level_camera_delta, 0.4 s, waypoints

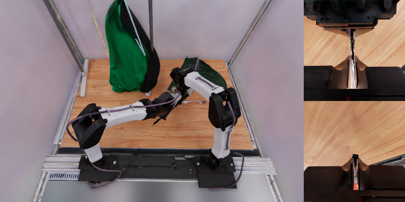R 116 775 416, -8 99 -8, 69 0 -72, 10. L 70 763 371, 44 77 46, 69 4 -72, 10. Camera 859, -1 86 51, 100 1 0

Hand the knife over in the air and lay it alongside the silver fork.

R503504500500500498490 L502497502501500498535
